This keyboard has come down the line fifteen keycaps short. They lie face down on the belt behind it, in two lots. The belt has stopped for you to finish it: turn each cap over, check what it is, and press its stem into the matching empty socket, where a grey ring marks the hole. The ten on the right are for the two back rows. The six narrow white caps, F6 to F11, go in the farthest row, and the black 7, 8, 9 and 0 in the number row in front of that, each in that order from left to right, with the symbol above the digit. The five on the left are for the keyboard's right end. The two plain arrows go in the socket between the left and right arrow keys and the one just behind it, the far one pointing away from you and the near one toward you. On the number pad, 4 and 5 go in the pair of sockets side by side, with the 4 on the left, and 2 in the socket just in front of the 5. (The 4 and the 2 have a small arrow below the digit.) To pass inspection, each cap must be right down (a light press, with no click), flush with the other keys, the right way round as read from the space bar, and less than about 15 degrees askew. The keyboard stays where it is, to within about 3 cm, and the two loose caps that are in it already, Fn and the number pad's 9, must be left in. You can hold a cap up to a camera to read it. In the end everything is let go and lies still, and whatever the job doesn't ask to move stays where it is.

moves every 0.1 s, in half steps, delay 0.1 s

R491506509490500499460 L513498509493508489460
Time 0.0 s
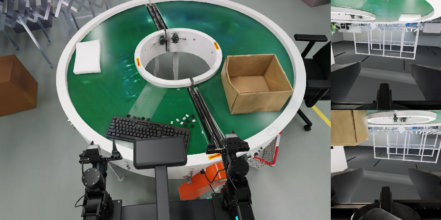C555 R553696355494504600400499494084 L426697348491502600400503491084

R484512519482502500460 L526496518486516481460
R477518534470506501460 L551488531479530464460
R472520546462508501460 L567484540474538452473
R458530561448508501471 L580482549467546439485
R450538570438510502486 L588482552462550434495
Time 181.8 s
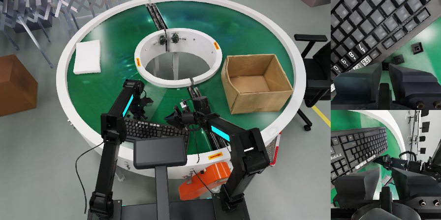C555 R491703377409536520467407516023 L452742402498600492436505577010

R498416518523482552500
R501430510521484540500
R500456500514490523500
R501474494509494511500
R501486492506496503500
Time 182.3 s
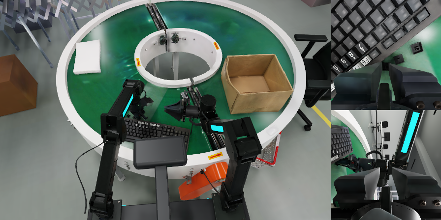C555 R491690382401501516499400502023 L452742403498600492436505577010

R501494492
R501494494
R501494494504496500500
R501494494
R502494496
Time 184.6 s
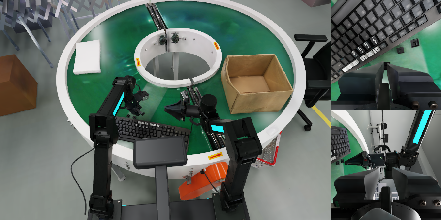C555 R491688381401500514500400501023 L453726400520598506430510570003

L533388473547480418498
L533384463548488416498
L532380457548494414498
L531374449546502416498
L529372442545508418498
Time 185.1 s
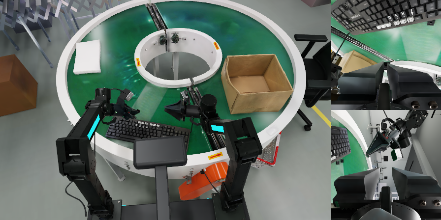C555 R491688381401500514500400501023 L458703388569560540433533566003

L525382444540512431498
L521394450537514443498
L516410455530514456498
L514420457527512464498
L510426459523510470498
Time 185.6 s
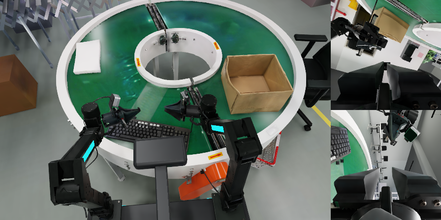C555 R491688381401500514500400501023 L463682376589509544457542580003

L510430459522510474498
L507440463518508480498
L507450466516508483498
L504468480509504491498
L501484492504502496498
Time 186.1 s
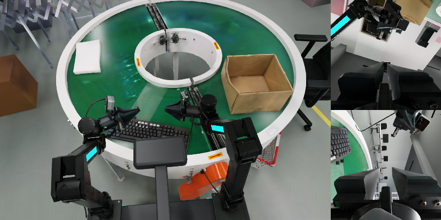C555 R491688381401500514500400501023 L465671368592488537469538587003

L498492498
L498494500
L500494500
L500494500
L500496500
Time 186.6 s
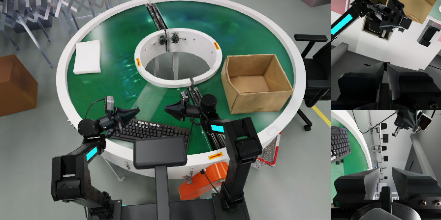C555 R491688381401500514500400501023 L465670367592487537470538588003

L500496500
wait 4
R494502499498494502500 L504504504523496510498
R488502501498490502500 L505510509546496520498
R480500500496482504500 L509516515572494530498
R474498498493478505500 L513522515587496538498
R472498494493476505500 L517524514597496541498
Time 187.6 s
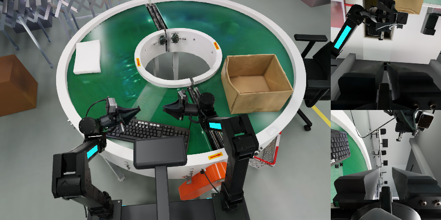C555 R489689382400499506501400503023 L466671369593488536465504593003

R473496492493476505500 L517526514599498541498
R477496492493478505500 L517528514599498539498
R483498492494482503500 L515526511599500537498
R490498495496490502500 L517526512599500537498
R494496497 L517526512599500535498
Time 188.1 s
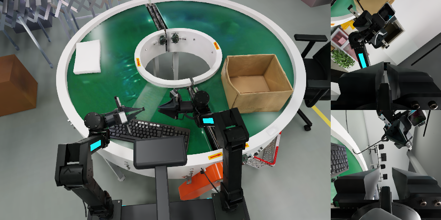C555 R484689381401495490504400507023 L469675373595491529473428564003

R498498498 L517528514599502533498
L515530513597502533498
L517526512600502531498
L517528512600504529498
L517530512600504527498
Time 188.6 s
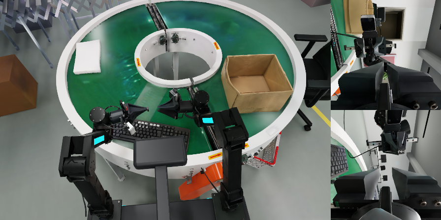C555 R483688381401495489504400508023 L473679377597495523496400492003

L517528512600506527498
L519526512600506525498
L519528512600506523498
L519528510601508521498
L519526508601508519498
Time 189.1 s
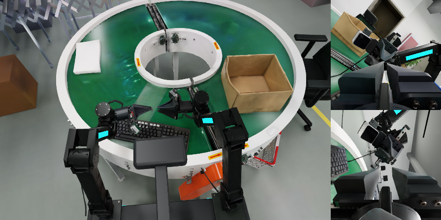C555 R483689381401495489504400508023 L477684381599497517512438423003

L520522506589508516498
L520516502577508513498
L512510499545506508498
L506510499520504504498
L502510498
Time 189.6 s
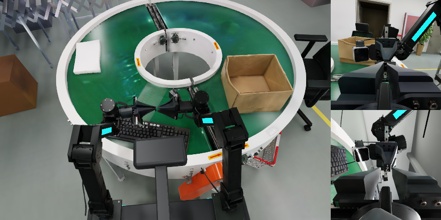C555 R483689381401495489504400508023 L480686382599499512512491401003

L502508496
L502506496
L502506496
L502506498
L500504498
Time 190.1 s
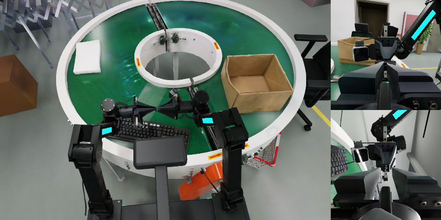C555 R483689381401495489504400508023 L481687382599499511511492401003

hold
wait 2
R494502499502502502500
R490502497502502504500
R490502497
R492500499
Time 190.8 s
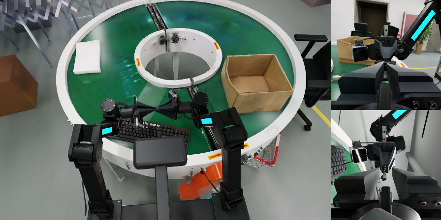C555 R482689380401494489506400507023 L481687381599499511511492401003

R496502502
hold
hold
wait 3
R500500502500500500486
R500500502500500500486
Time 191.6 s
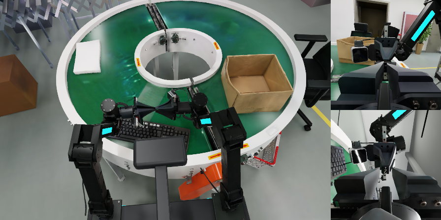C555 R481689380401493490506400507021 L481687381599499511511492401003

R500500500500500500492
hold
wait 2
R500500500500500500505 L500500500498500500514
L500500500498500500507
hold
